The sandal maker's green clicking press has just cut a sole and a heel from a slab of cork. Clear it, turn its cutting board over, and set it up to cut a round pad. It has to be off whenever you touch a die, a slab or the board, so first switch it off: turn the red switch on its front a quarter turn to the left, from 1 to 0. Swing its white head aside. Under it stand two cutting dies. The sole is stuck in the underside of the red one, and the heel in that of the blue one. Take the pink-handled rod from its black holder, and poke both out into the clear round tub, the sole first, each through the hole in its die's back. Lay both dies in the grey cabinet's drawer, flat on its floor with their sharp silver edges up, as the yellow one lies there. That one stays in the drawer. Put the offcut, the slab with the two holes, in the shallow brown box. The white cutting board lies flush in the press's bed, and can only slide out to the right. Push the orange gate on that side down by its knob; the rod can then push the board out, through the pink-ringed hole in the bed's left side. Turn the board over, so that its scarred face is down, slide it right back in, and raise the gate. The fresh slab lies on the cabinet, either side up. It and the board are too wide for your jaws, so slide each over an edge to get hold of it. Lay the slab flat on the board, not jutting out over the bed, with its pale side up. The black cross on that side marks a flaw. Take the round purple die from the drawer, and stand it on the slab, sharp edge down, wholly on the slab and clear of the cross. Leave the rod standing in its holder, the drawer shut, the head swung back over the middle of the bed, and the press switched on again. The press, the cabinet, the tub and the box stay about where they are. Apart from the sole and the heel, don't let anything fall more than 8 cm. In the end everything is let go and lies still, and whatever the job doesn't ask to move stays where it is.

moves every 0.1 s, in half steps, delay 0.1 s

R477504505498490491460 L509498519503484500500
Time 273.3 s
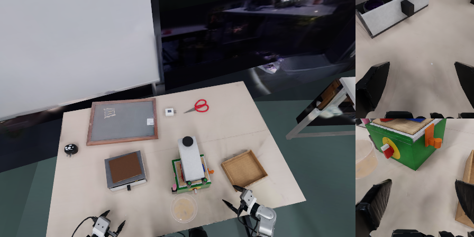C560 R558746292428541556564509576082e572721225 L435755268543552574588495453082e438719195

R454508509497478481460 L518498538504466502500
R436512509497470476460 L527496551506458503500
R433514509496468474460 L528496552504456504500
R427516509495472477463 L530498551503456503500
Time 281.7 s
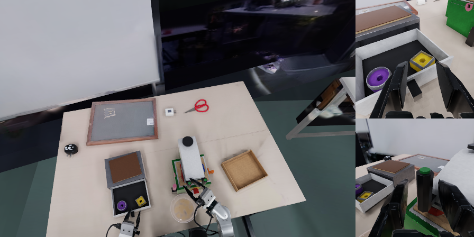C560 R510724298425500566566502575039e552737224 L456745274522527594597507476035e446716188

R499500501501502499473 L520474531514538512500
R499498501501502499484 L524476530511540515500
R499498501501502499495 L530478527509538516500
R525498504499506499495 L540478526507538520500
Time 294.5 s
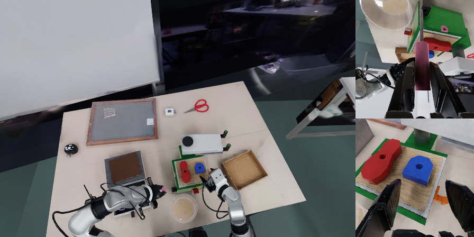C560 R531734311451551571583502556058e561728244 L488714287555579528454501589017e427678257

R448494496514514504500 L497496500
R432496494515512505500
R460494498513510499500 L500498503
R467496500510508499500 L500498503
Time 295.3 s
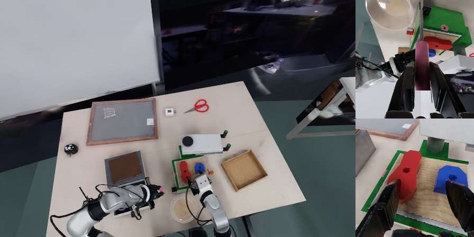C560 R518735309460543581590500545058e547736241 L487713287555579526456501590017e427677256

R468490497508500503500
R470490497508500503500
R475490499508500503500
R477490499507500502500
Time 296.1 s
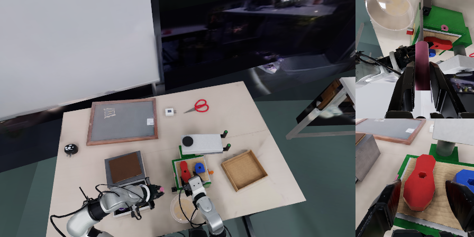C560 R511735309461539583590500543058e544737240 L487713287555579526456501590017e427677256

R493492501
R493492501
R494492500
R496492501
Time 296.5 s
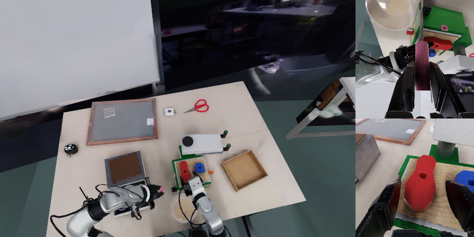C560 R511735309460539583590500543058e544737240 L487713287555579526456501590017e427677256

R497494500
R497494500
R499494501
hold
hold
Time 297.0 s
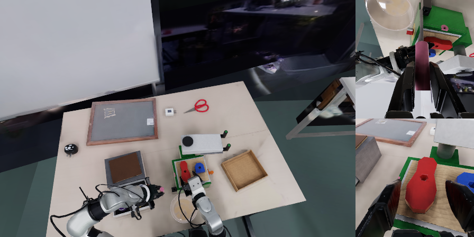C560 R510734309460538583590499543058e543737240 L487713287555579526456501590017e427677256

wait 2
R497510508
R494516514499502501500
R491522517
R492520515
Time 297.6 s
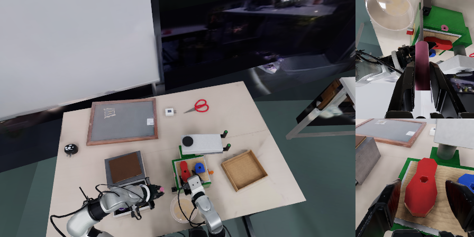C560 R510735310460538584590500543058e543737240 L487713287555579526456501590017e427677256

R494514511
R495514507
R495514507
R495518507
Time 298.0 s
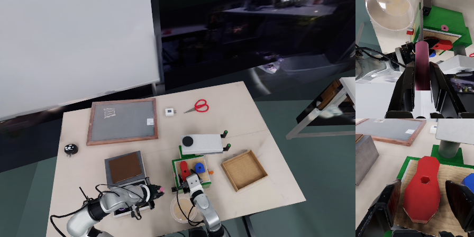C560 R509738312461538584590500543058e543738240 L487713287555579526456501590017e427677256

R497518506
R497512503
R499508501
R500506500
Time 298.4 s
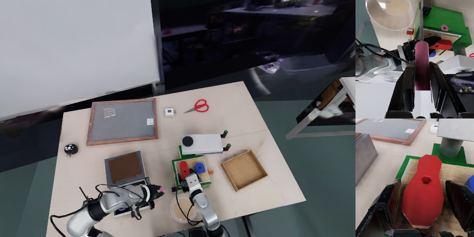C560 R508739313461538584591500542058e543738240 L487713287555579526456501590017e427677256

R501506499
R500504497
R500504497
R500504500500502500469
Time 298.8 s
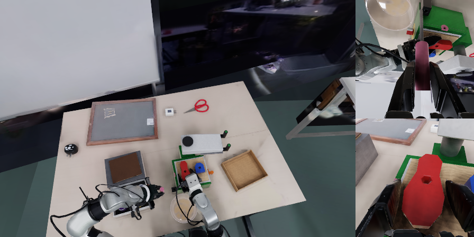C560 R508740313460538584590500543058e543738239 L487713287555579526456501590017e427677256

R500502500500502500469
R500500500500500500481
R501502499500500500485
R500502500500500500485
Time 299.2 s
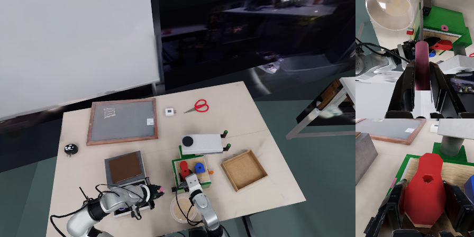C560 R508740313461538584591500542042e543738239 L487713287555579526456501590017e427677256

R500500500500500500485
hold
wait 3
R500486500
R500472500
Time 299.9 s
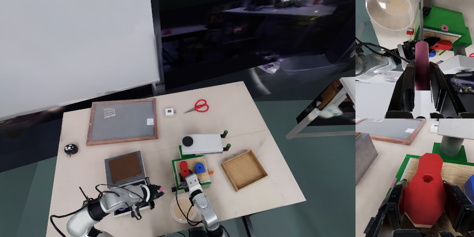C560 R508740313461538584591500542042e543738239 L487713287555579526456501590017e427677256

R506462486500490500490
R508454474503478503490
R512468457503464503490
R513480448503456503490
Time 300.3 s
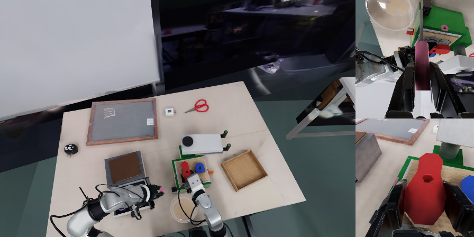C560 R510736310455540580587499549042e546736241 L487713287555579526456501590017e427677256

R514486444504452504490
R511484444504450507490
R507484442504452507490
R506488441504452504490
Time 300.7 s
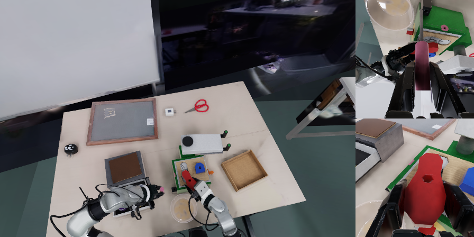C560 R513736300435541564570500571042e559732235 L487713287555579526456501590017e427677256

R495494432504454504490
R487498426504456504490
R487496447504470504490
R486498448507470502490 L510500496500504500490
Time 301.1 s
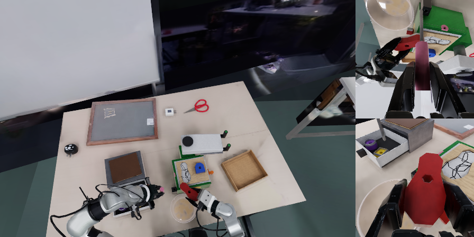C560 R512737288419539544549502587042e565728228 L487713287555579526456501590017e427677256

R479504438506466500490 L522500491501508499490
R482508441504470499490 L522500491501508499490
R485524460504480502490 L542498481501516499490
R491546473504486502490 L561500472501524499490
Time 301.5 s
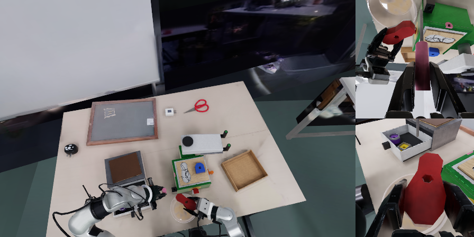C560 R509738278413539529532502595042e567727224 L490713286556579524460500591017e428677258

R498540486503492500490e499500484 L551500476501520499490
R500520494e503496494 L546500477501518499490
L551500476501520499490
R501496501 L549500477501520499490
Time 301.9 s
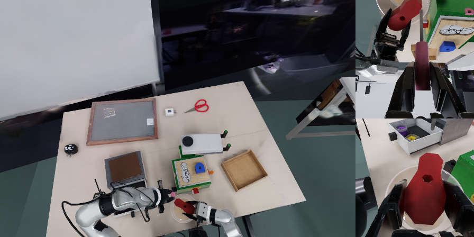C560 R508744275411539525527501596042e566727221 L499713281559579517473500596017e433677263

R503496503 L539502484501514499490
R503496503 L535504488501512499490
R503496503 L533504489501512499490
R501496501 L526504493503508500490
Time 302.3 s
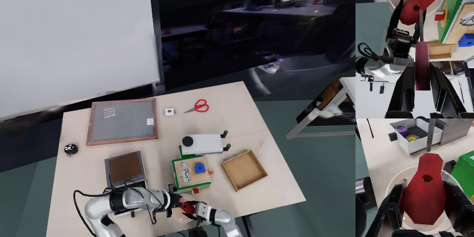C560 R508744275411539525527500596042e566727221 L507714277561578510484500599017e438677267

L517502498503504500490
L508506500
L504510502
L503514503
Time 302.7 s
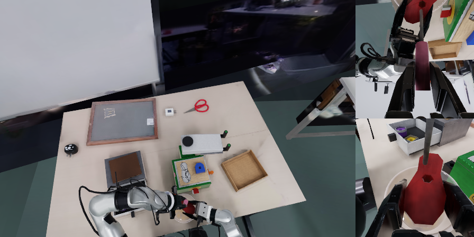C560 R508744275411538526528500596042e566727221 L510715276562578508487500599017e441677269

L501516501
L501516501
L501510501e500516506
L501504501e501512504
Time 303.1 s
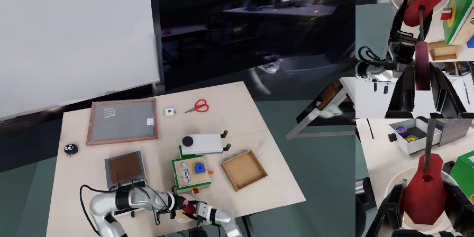C560 R508744275411538526528500596042e566727221 L510718276562578508487501599017e441679270

L501498501
L500496503
hold
hold
